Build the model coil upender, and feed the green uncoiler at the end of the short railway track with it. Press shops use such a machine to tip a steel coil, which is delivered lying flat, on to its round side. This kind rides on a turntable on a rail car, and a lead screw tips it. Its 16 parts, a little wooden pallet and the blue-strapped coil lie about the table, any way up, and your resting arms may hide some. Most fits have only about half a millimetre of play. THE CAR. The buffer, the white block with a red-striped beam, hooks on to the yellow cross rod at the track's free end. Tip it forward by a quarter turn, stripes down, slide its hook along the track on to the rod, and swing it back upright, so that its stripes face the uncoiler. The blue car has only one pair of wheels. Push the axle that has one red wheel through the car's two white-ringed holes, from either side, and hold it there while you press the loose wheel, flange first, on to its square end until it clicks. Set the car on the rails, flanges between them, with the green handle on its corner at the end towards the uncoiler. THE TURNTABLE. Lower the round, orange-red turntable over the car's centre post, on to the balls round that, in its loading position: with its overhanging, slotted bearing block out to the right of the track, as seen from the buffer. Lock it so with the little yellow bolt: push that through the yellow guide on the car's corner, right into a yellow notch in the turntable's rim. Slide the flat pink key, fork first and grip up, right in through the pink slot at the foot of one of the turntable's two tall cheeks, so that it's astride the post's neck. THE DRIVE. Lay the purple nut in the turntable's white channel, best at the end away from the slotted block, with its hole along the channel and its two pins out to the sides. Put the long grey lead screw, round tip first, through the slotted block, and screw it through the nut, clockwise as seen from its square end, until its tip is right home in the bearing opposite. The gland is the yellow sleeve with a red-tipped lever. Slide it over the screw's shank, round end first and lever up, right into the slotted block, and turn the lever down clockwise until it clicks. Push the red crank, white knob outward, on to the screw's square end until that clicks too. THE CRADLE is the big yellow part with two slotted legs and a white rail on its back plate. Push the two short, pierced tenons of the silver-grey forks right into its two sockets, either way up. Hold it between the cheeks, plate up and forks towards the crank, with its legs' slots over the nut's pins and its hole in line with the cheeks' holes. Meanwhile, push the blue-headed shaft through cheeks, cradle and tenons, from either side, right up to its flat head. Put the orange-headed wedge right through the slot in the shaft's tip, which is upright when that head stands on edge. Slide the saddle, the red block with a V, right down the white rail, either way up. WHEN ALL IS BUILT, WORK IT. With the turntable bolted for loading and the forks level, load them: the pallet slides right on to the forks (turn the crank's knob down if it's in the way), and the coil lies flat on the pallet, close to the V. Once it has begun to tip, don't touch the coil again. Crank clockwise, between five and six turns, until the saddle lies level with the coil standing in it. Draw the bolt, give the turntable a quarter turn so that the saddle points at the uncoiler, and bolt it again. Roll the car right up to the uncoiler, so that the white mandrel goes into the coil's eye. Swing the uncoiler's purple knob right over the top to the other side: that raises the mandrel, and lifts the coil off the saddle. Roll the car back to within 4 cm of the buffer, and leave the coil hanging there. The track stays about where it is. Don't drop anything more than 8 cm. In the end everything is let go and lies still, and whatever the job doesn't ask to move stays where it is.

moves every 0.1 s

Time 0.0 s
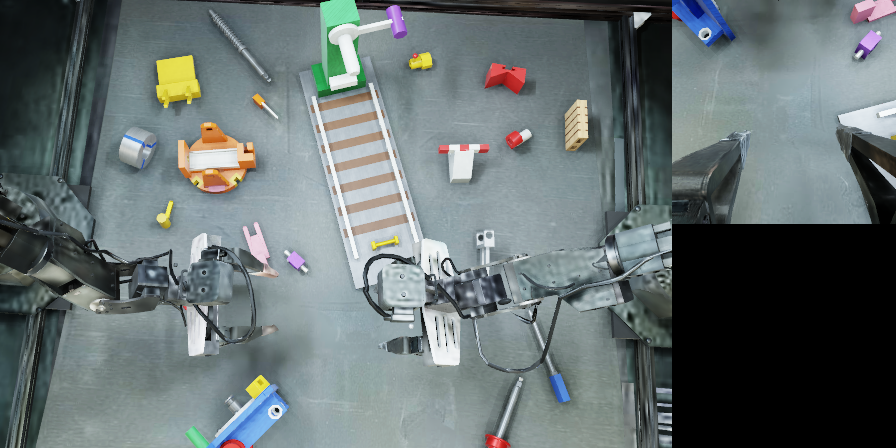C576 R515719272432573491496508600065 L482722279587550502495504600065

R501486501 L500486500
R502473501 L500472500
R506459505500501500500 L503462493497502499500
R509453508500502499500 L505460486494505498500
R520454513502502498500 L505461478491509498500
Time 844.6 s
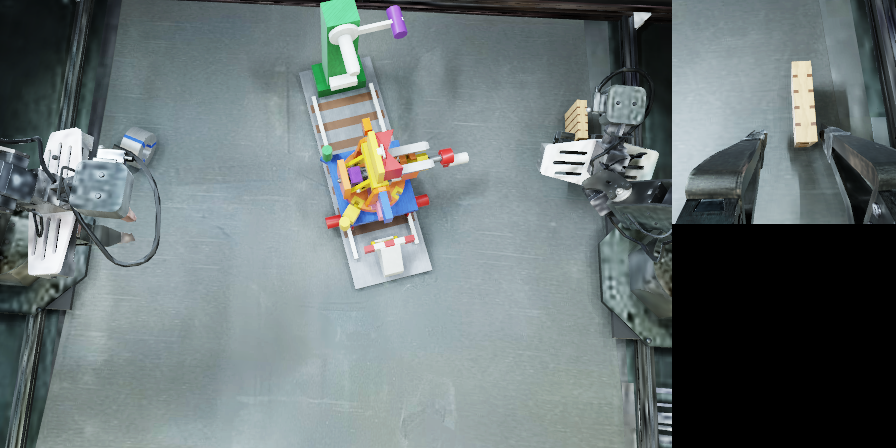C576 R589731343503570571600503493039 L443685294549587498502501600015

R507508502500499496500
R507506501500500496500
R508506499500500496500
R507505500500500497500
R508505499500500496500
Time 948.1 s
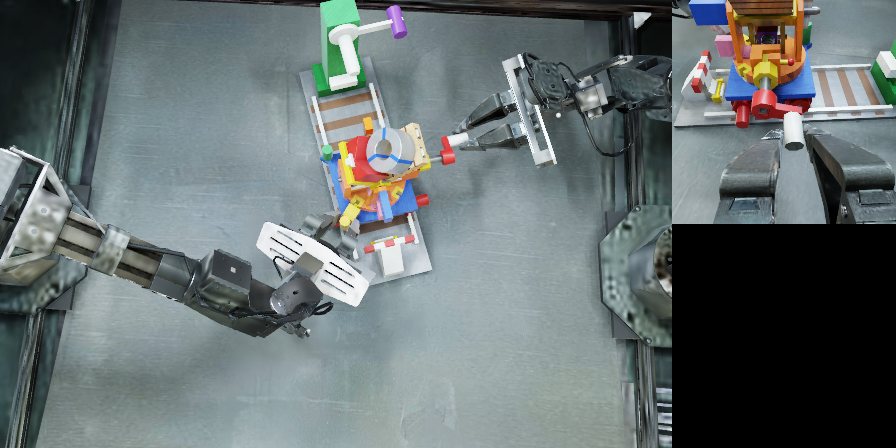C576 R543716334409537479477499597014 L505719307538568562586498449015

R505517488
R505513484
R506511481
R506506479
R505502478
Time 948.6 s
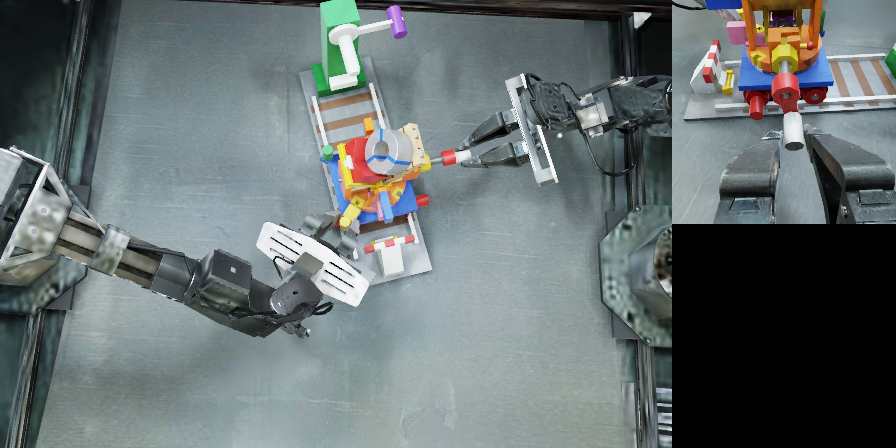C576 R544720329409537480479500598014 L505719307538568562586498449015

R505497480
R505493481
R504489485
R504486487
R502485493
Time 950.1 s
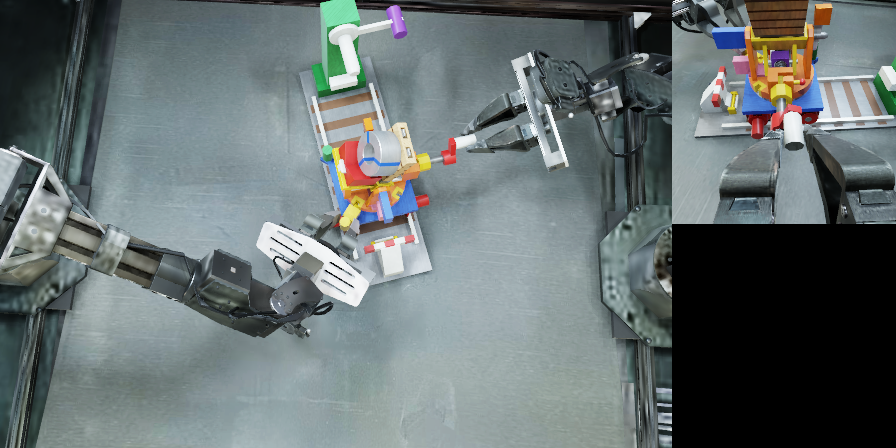C576 R543709331410537479478500597014 L505719307538568562586498449015

R498514512
R498517509
R499518506
R501519501
R501518497
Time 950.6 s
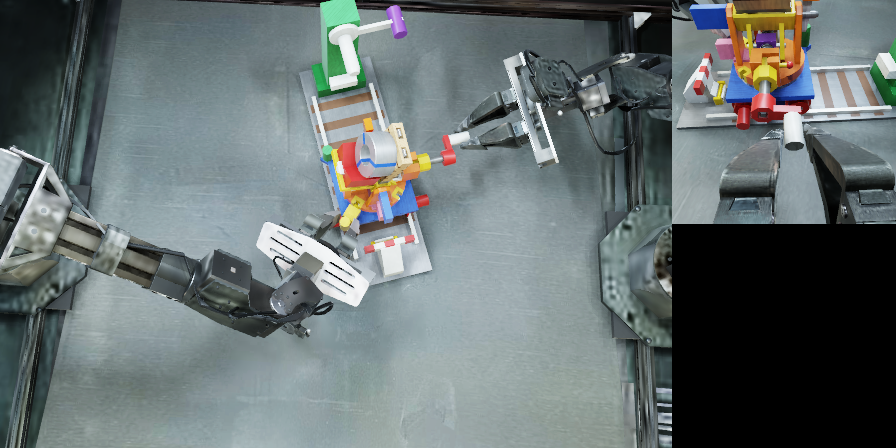C576 R543715334410537479477499597014 L505719307538568562586498449015

R503517492
R504517488
R505514484
R505511481
R505506479
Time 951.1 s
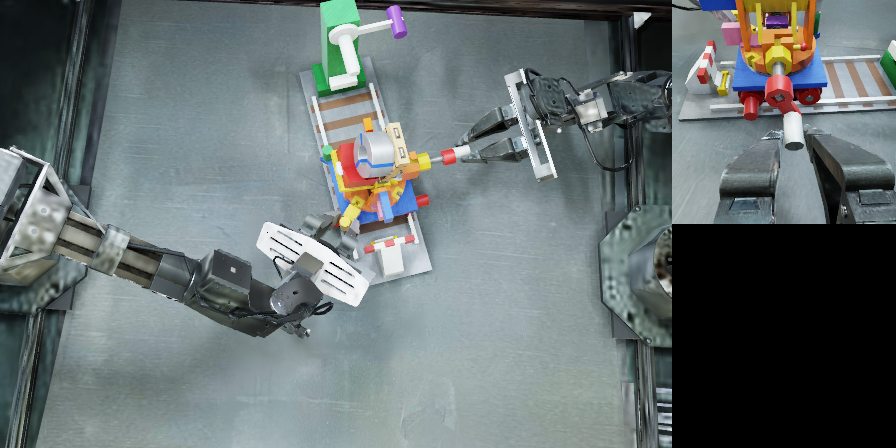C576 R544719330409537480478499598014 L505719307538568562586498449015

R505502478
R505496480
R505493482
R504490485
R504488487
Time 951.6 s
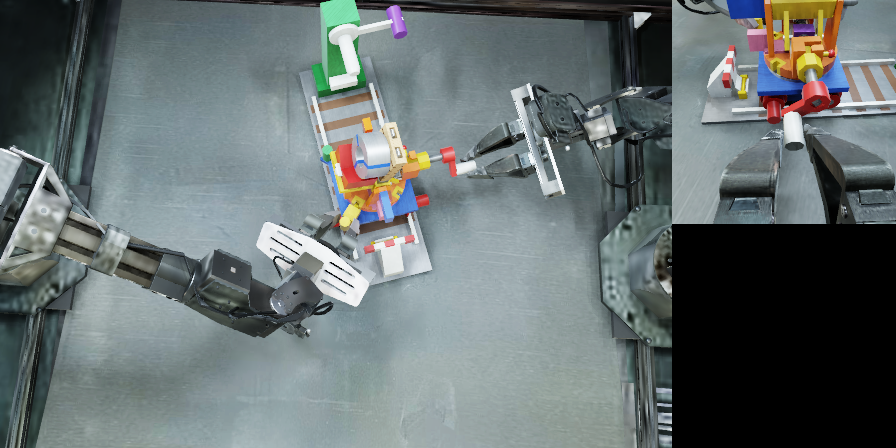C576 R545716324409537480478499598014 L505719307538568562586498449015

R503485492
R502485495
R500486500
R499487503
R498489509
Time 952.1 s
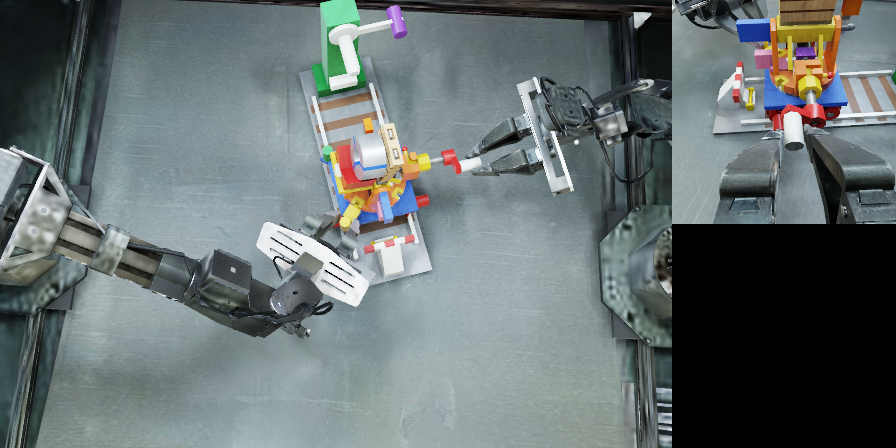C576 R545710324410538479478500598014 L505719307538568562586498449015

R497491512
R497494516
R497497517
R497503517
R496506517
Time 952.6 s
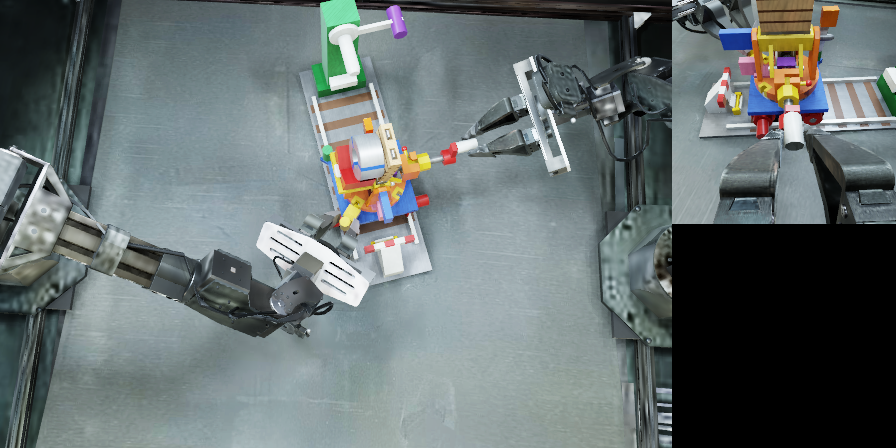C576 R544708330410537479477500597014 L505719307538568562586498449015

R497511515
R498514514
R499516509
R499518506
R500518502
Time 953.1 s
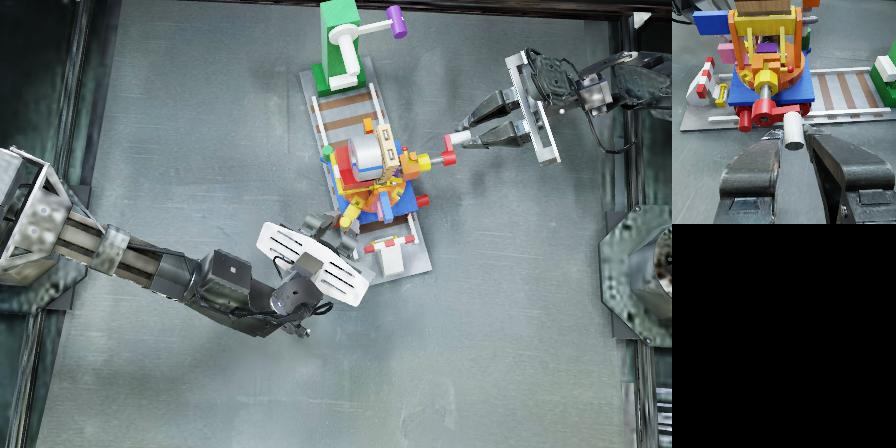C576 R543713334410537479478500597014 L505719307538568562586498449015

R501519498
R503517493
R504516489
R505513485
R505511482
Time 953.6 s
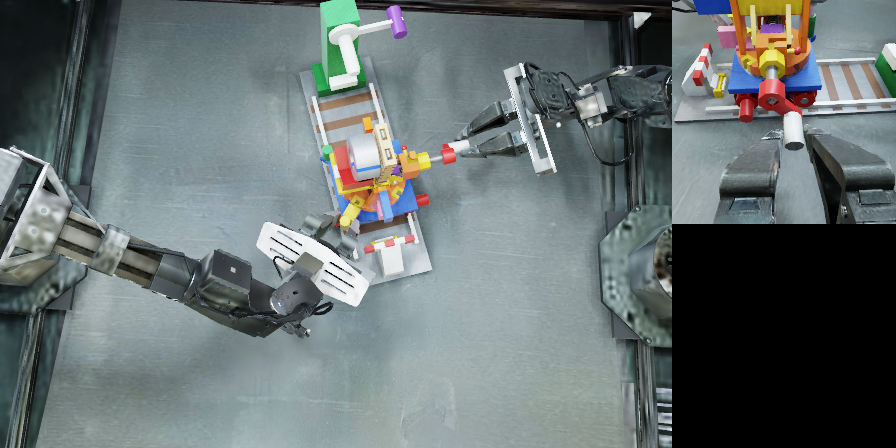C576 R543719332409537480478499598014 L505719307538568562586498449015

R504509484
R503505486
R504503486
R504501486
R503500487
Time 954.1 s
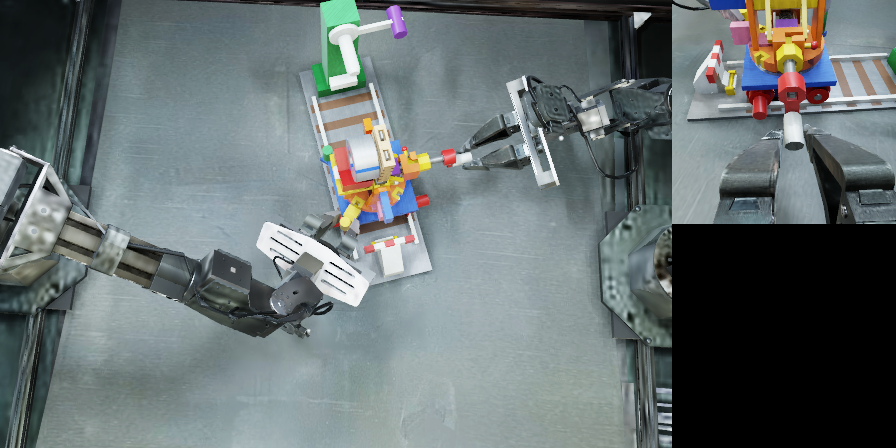C576 R544719328409537480479500598014 L505719307538568562586498449015

R503499487
R503498488
R502498491
R502499494
R501501495
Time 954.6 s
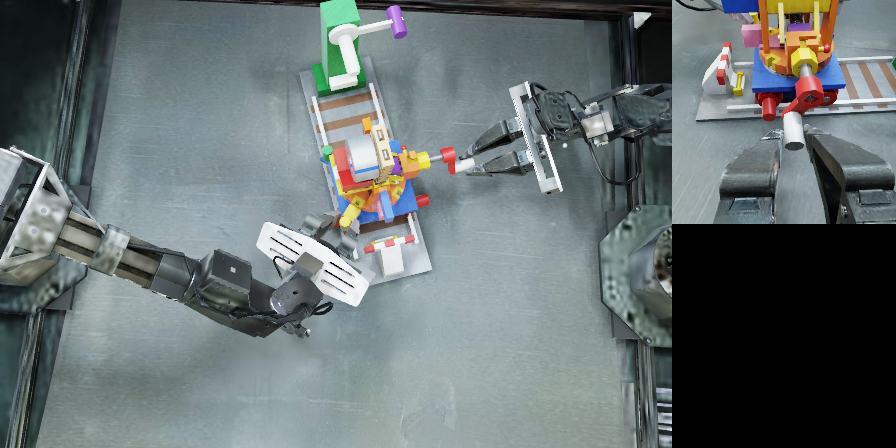C576 R545718326409537480478499598014 L505719307538568562586498449015

R501501495
R501501495
R501501495
R501502495
R501501495
R501501496
R501502495
R501502496
R501501495
R501501496
R501501496
R501502495
R501501496
R501502496
R501502496
R501502496
R501502495
R501502496
R501501496
R501501496
R501501496
R501501496
R501502496 L500500500500500500495
R501502496 L501499499500500500495
R501501497 L500500500
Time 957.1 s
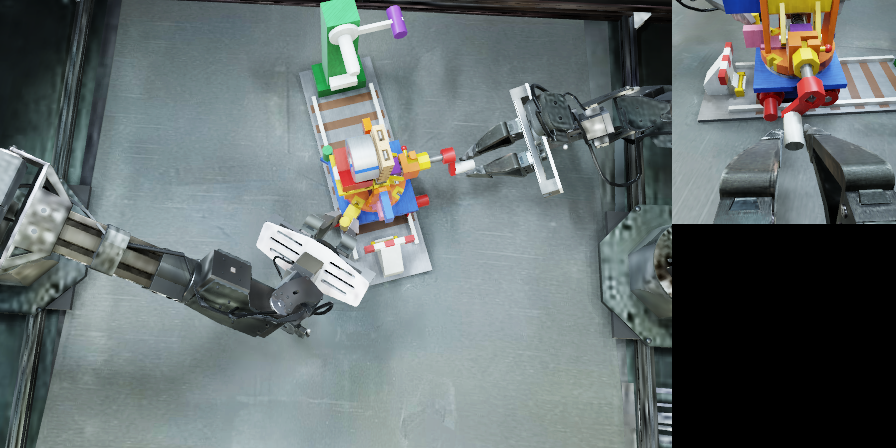C576 R545718325409537480478499598014 L505719307538568563586498449013

R501501498
R501501497
R500501498
R501501497
R501502497
R501502497
R500501498
R501502497
R500501498
R501502497
R501502497
R500501498
R500502498
R501502497
R500501498
R500501498
R501502497
R501502497
R501502498
R500502498
R500502498
R501501497
R500501497
R500501498
R501502498
R500501497
R500501497
R501501498 L499501498
R501502497 L498501497
R501502497 L498500496
R501501498 L497501495
R501501498 L496501493
R501502497 L495501492
R501501498 L496501493
R501502497 L497501495
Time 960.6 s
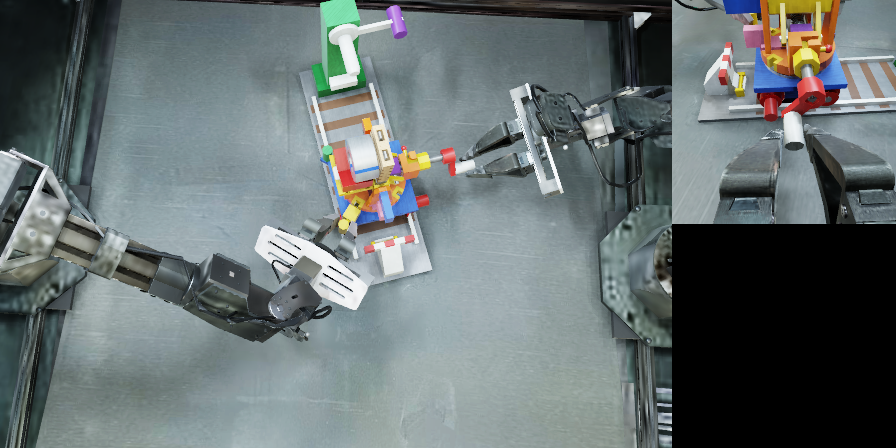C576 R545718325409537480478499598014 L505719306538568563586498450013

R501502497 L497501496
R501501498 L497501497
R501502498 L498501497
R501502497 L498501497
R500501497 L498501496
R500501497 L498501496
R501501498 L497500496
R501502497 L498501497
R501501498 L498501498
R500501498 L498501498
R501501498 L498500498
R501501498 L498501498
R501501498 L499501498
R501502497 L498501498
R501501498 L499501498
R501501498
R501501498 L498501499
R501501498
R501501498
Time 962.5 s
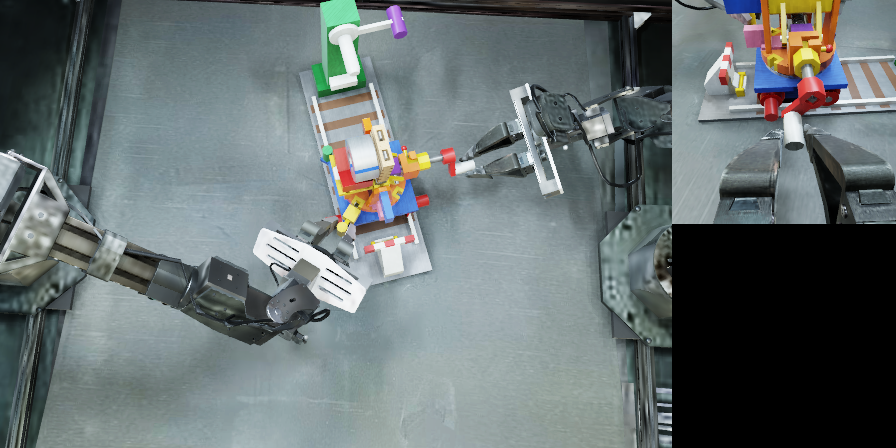C576 R545718325409537480478500598014 L504719305538568563586498450013

R501501498
R501501498
hold
R500501499
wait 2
R500501500500500500514
R501501500
R501501496500502500495
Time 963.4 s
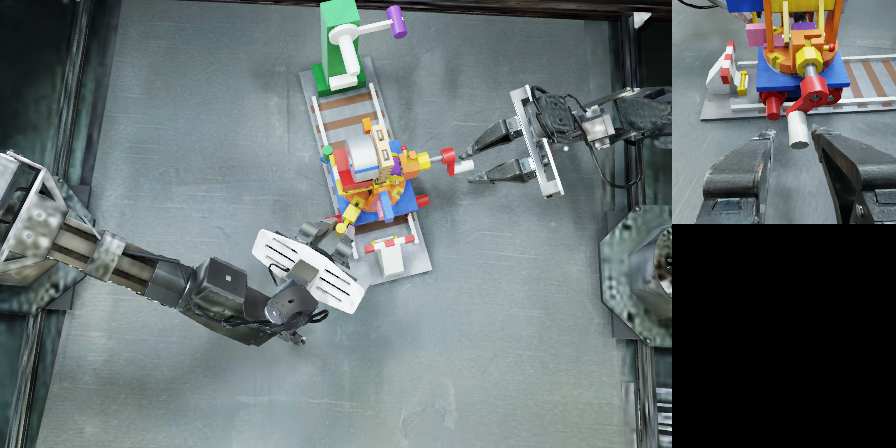C576 R545719325410538480478500598024 L504719305538568563586498449013

R501500495500505500487
R500499491500509501492
R500500488501511500500
R500501486500513500500
R499501485500513500500
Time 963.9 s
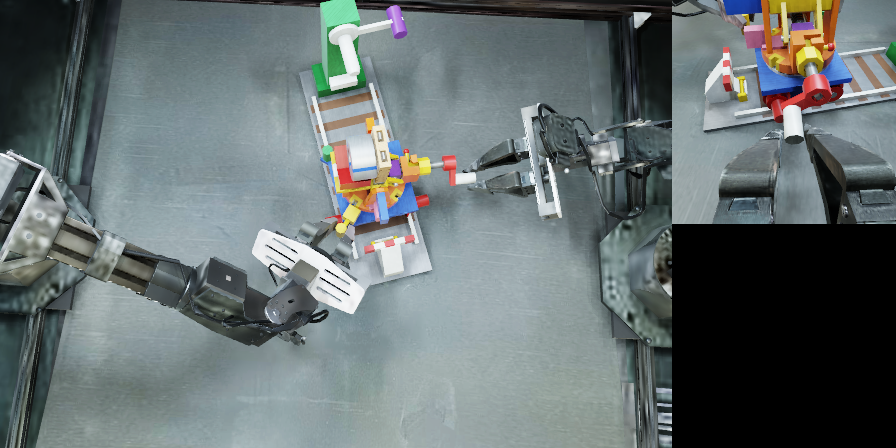C576 R546718320407537494494500600014 L504719305538568563586498449013

R499500485500513500500
R499501486500513500500
R498501486500514500500
R498502487499515500500
R497501486499514500500
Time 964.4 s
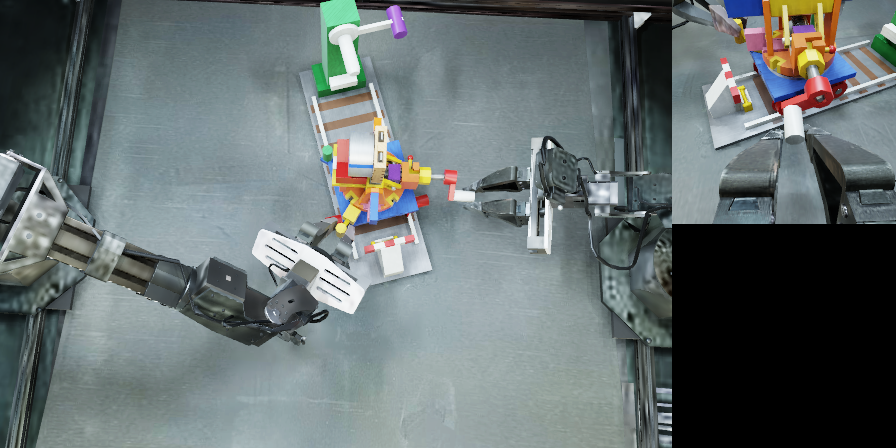C576 R544718314408536513514500599014 L504719305538568563586498449013

R497501487499514500500
R497501488499515499500
R496502488499515499500
R495502488498515499500
R495502489498515500500
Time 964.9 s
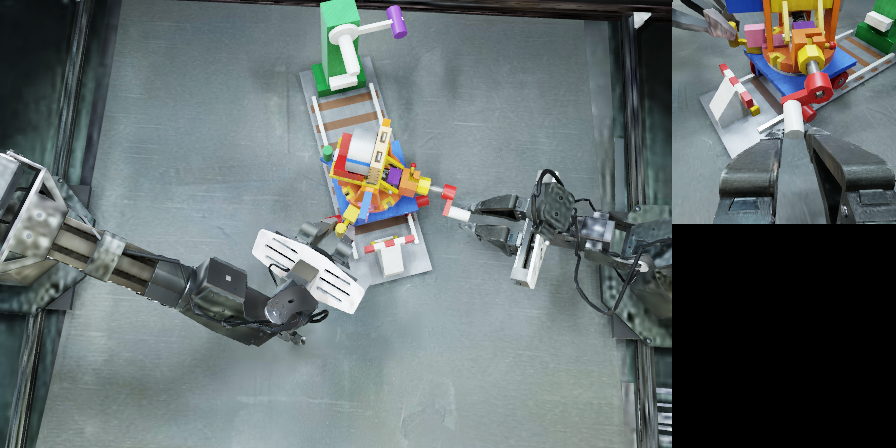C576 R543719307413537532534500594014 L504719305538568562586498449013

R492501489499515500500
R490500489500515500500
R489499488499514500500
R488499488499514501500
R487499487500514501500
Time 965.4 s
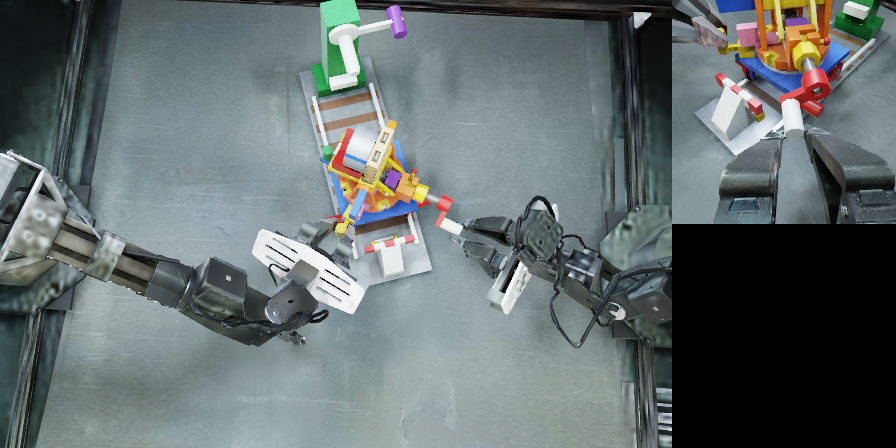C576 R540719303422538549554501584014 L504719305538568562586498449013

R487499487500514501500
R486498487500514501500
R486498487500514501500
R485498487500513500500
R485498487500513500500
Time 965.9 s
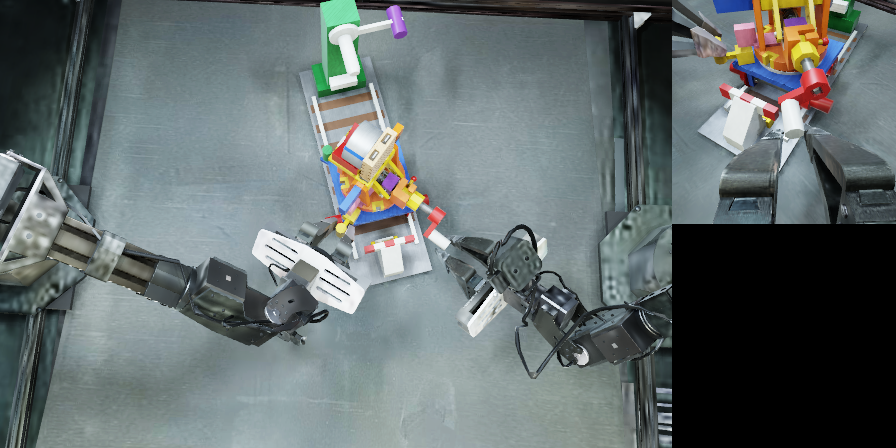C576 R536719299434538565571501571014 L504719305538568563586498449013

R484498488500513501500
R484498488500513501500
R483498488500513501500
R483499489500513500500
R483498489500513501500
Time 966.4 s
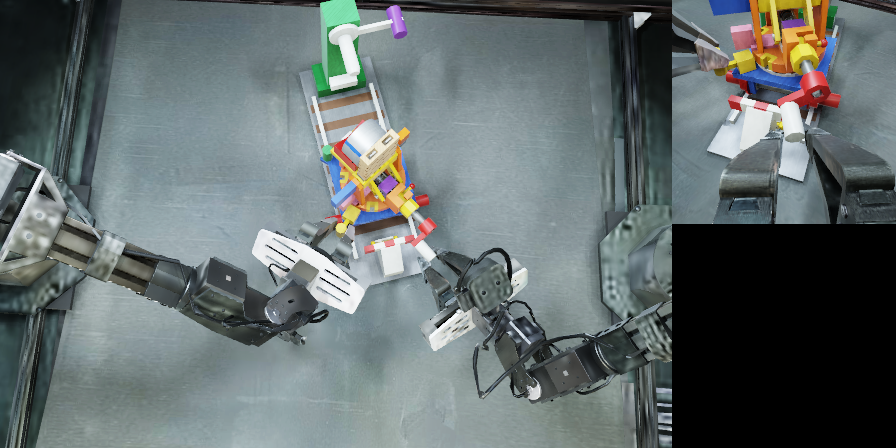C576 R530719295450538578584500554014 L504719305538568563586498449013

R483498489499513501500
R482497490500513501500
R481497491500513501500
R482497493500512501500
R484497495499511501500
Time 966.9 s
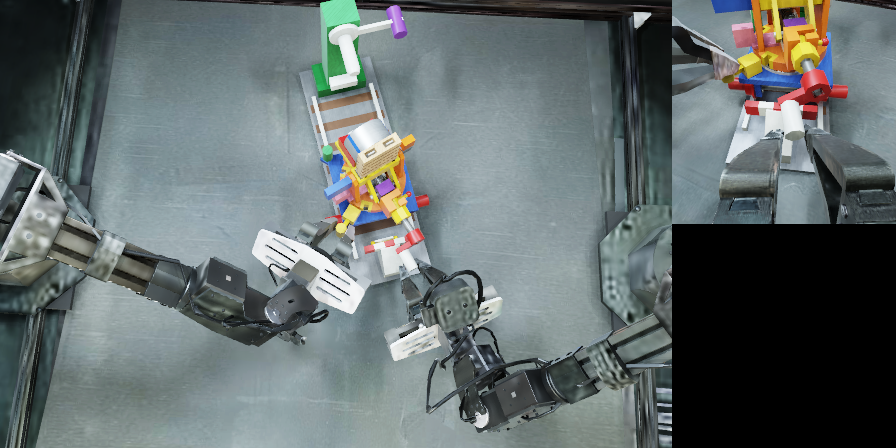C576 R525720292466538586593500537014 L504719305538568563586498449013

R486497496499509501500
R486496497500507501500
R486496498500507501500
R488496498500506501500
R489496499500505502500
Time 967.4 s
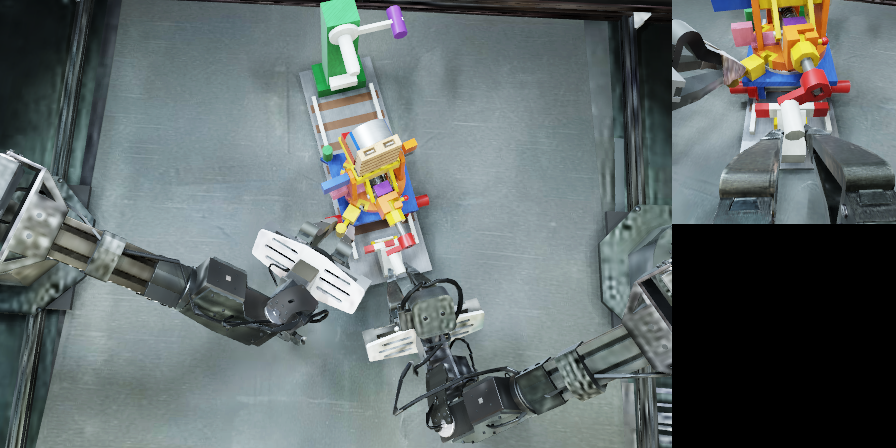C576 R521720291476538589597500526014 L504719305538568563586498449013

R489496499500505502500
R491496499499503502500
R492495499
R494496500
R493495500
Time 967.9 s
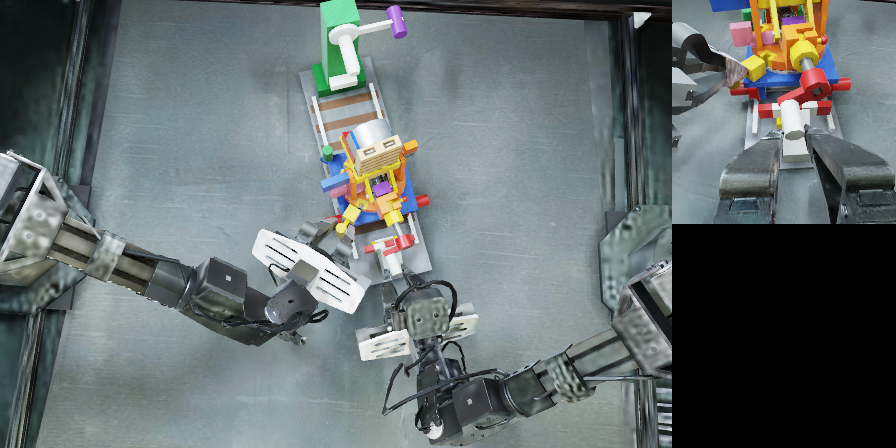C576 R521720291479538590597500522014 L504719305538568563586498449013

R494495500
R494495500
R494495500
R494496500
R494496500
R494496500
R495496501
R495496501
R495497501
R495497501
R496497501
R496497501
R495497500
R495497501
R496496500
R496497500
R495497500
R495497501
R496497501
R495497500
R496497501
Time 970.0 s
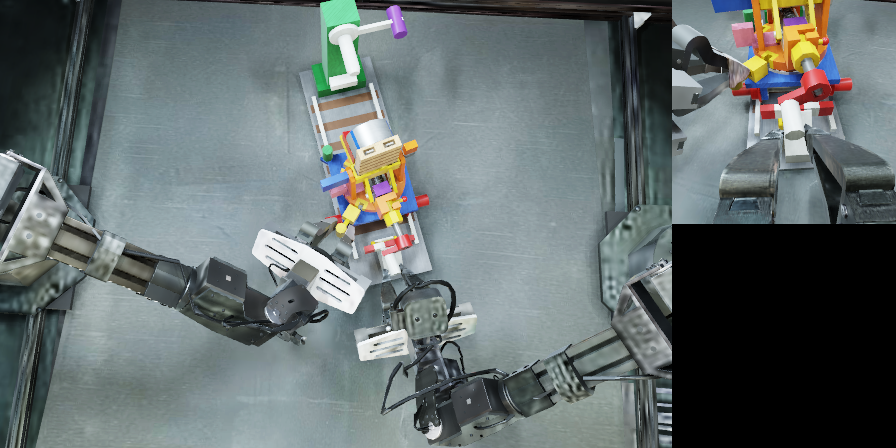C576 R520719291479539590598501522014 L504719305538568563586498449013

R498498500500500500510
R500498500500500501510
R501496501500500501506
R501492502
R501489502
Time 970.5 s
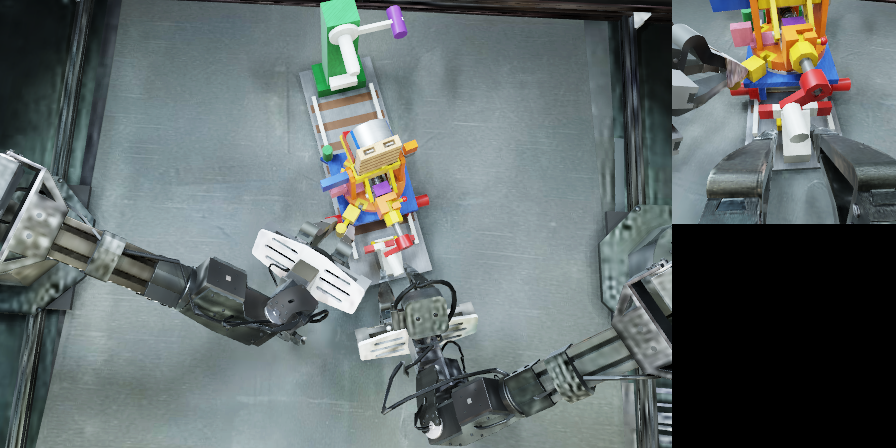C576 R521719291480539590598500522023 L504719305538568563586498449013

R501486502
R500488502
R499491502
R499494502
R499494502
R499494502
R498494501
R498494501
R498493501
R498494501
R499494501
R499494501
R499494501
R498494501
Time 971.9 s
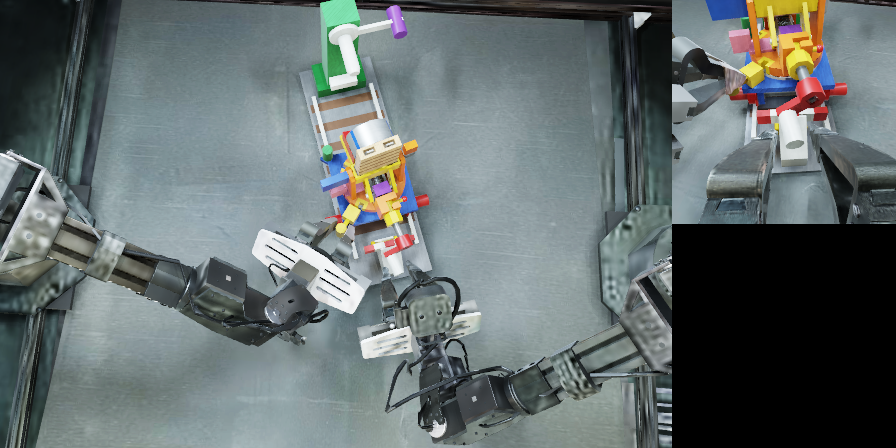C576 R521718291479539590598501522023 L504719305538568563586498449013

R499494501
R498495501
R498495501
R498495501
R498495501
R499496501
R499495501
R499497501
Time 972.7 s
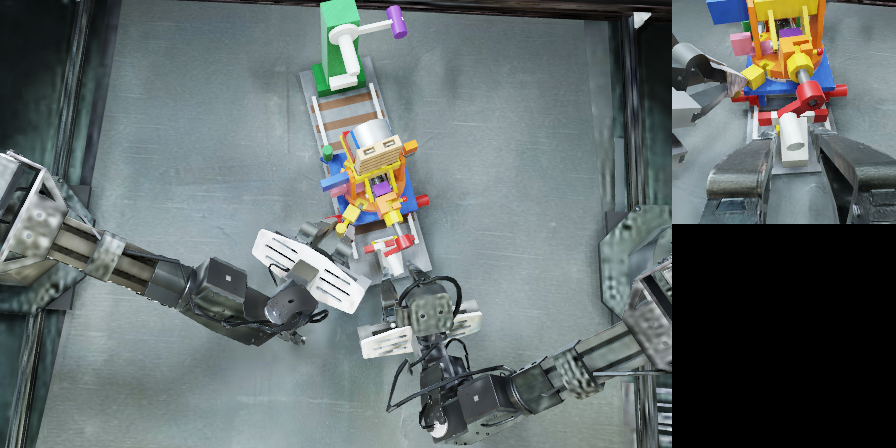C576 R521717291479539590598501522023 L504719305538568563586498449013

R499497501
R499498501
R498497501
R499498501
R499498501500500500486
R499498502500500500486
R499498501500500500493
R499498501500500500495
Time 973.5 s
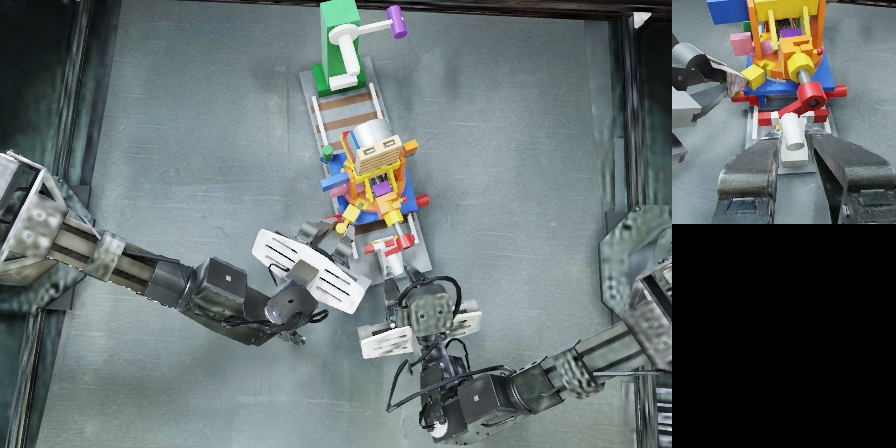C576 R521717291479539590597501522015 L504719305538568563586498449013

R499498501500500501495
R499498501500500501495
R499498502500500501505
R499498501
R499498501
R499498501
R497498501
R496499500
R495500501
R493501501
R491502501
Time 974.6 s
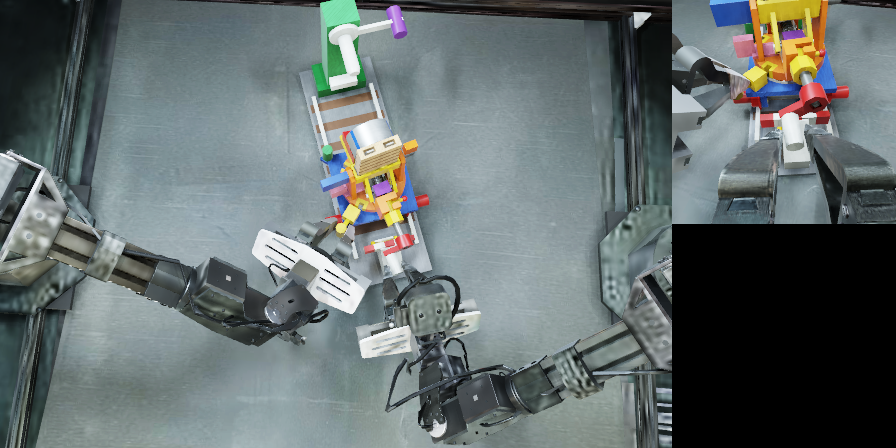C576 R520716291479539590597502522015 L504719305538568563586498449013

R491504500
R491504500
R492504500
R493504501
R494504501
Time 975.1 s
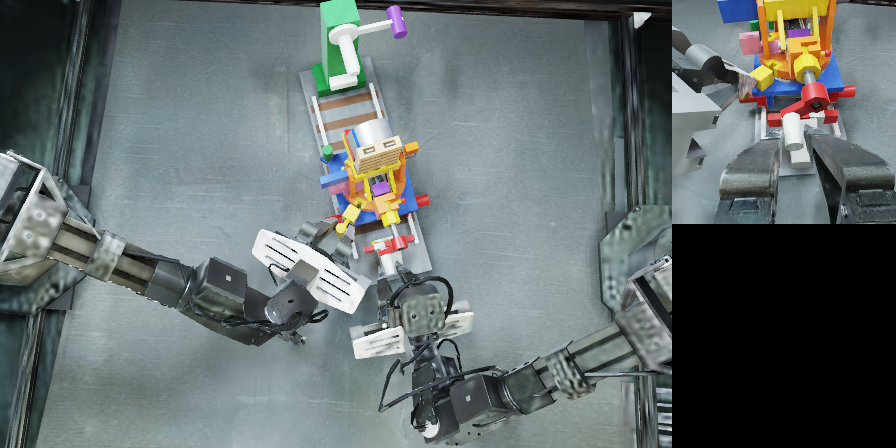C576 R518717291479539590597502522014 L504719305538568563586498449013

R495504501
R495503501
R496503501
R496503501
R496503502
R496503502
R496503501
R496503501
R496502501
R497502502
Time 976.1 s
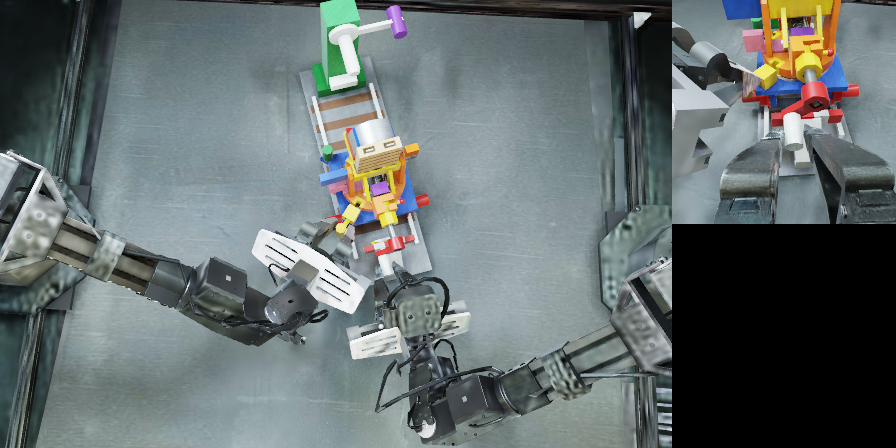C576 R517717291479538590597502522014 L504719305538568563586498449013

R498502501
R499502502
R499502502
R499502502
hold
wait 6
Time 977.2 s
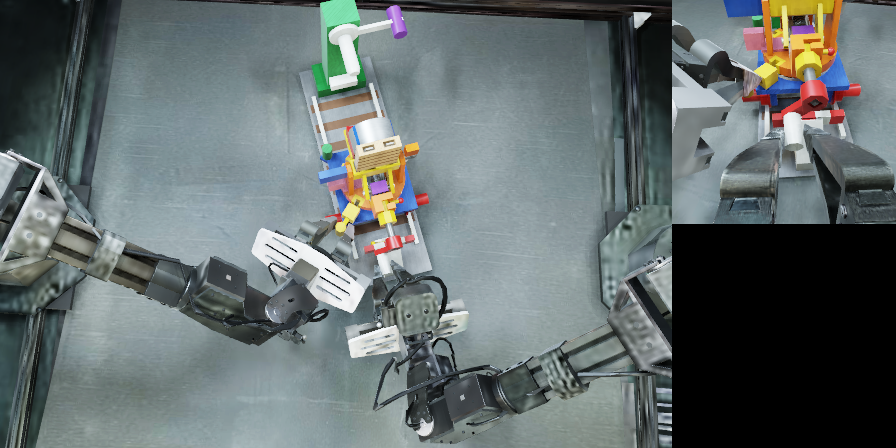C576 R517718292479538590597502522014 L504719305538568563586498450013

hold
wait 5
R500500498 L501501500
R499500498 L501500501
L502500503
L503499503
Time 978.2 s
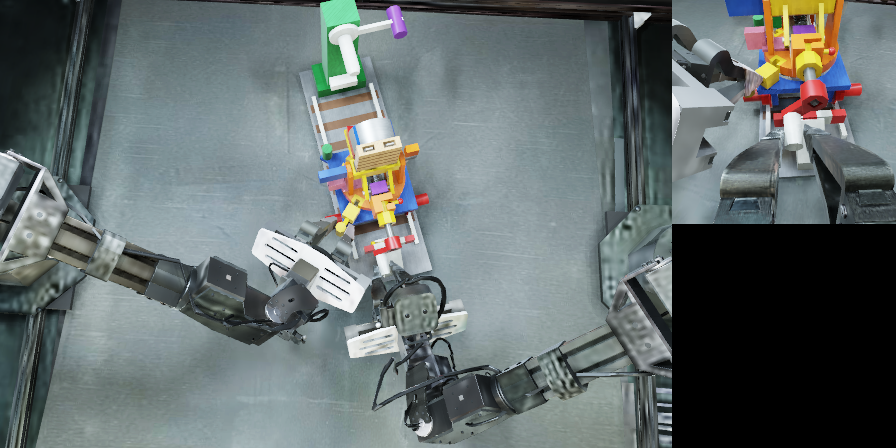C576 R517718292479539590597502522014 L504719305538568563586498450013

L503500504
L504500504
L504500505
L504500505
L504500505
L504500506
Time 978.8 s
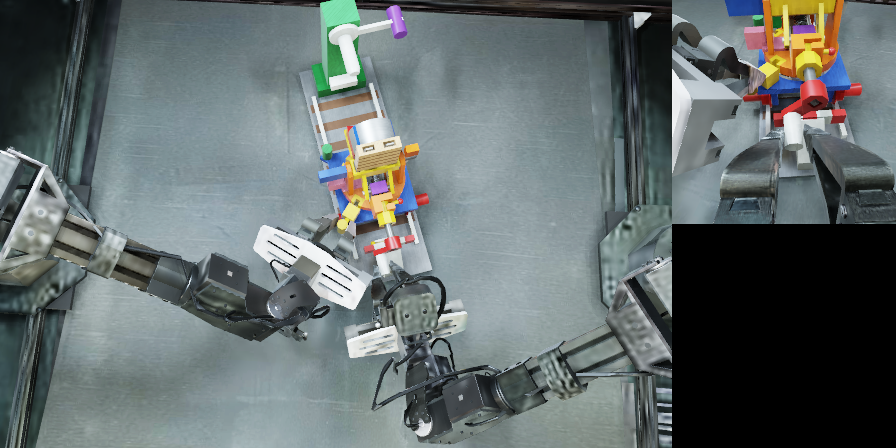C576 R517718292479539590597502522014 L504719306538568562586498449013

L504500505
L504500505
L504499504
L503500503
L503500502
L503500502
L503500502
L503500502
L503500502
L502501501
L502500502
L502500502
L502499502
L502500502
L502501501
L502500502
L502500501
hold
L502500502
L502499502
L502500501
L502500501
L502500502
L502500501
L502499501
L502499501
L502500502
L502500502
L502500503
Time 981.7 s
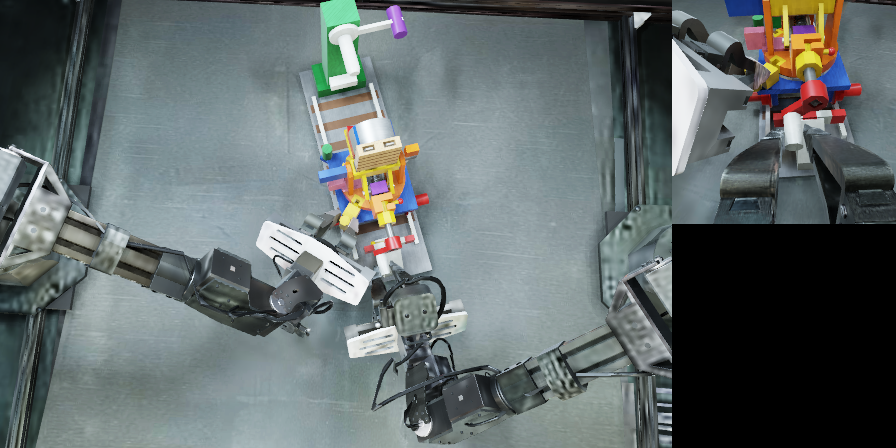C576 R517718291479538590598502522013 L505719308538568563586498450013

L502500503
L502501503
L502500502
L502500502
L502500502
L502500502
L502500502
L502501502
L500500500
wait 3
R500499500500500500527
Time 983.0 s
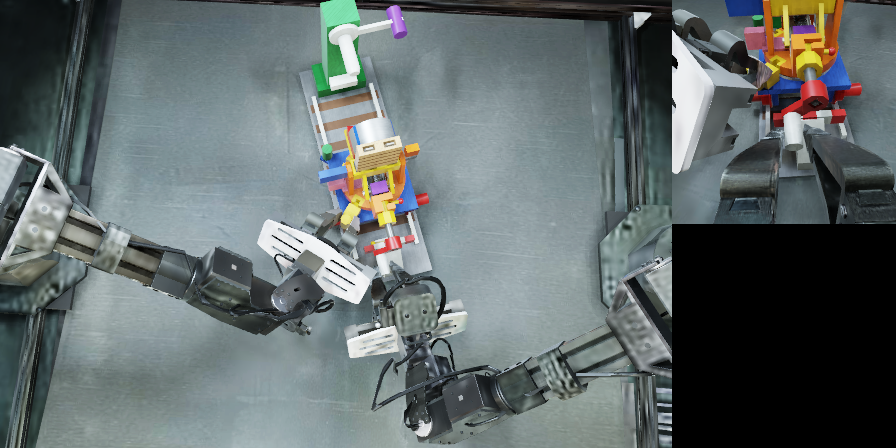C576 R517718291479538590598502522018 L506719308538568563586498449013

R501500500500500499527 L499500499
R500499500500500500517
hold
hold
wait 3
R506495495
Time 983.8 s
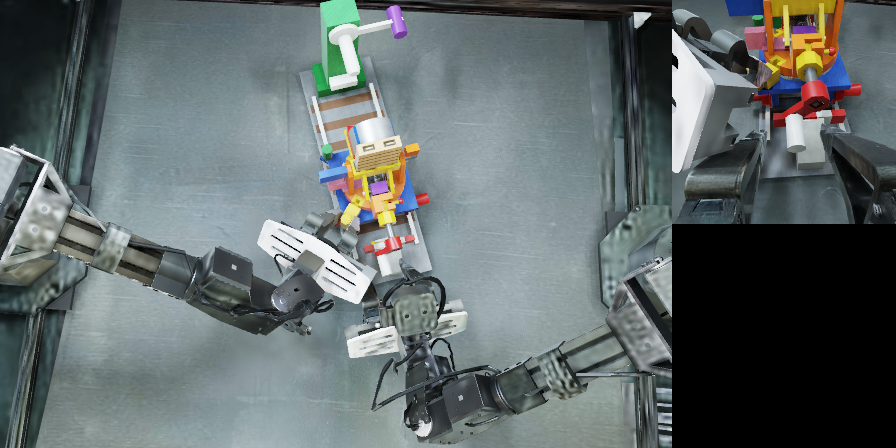C576 R517718291479538590598501522040 L506719308538568563586498450013

R511490489
R519480487499500500500
R525473487499499499500
R529470496498497497500
R532471504497495495500
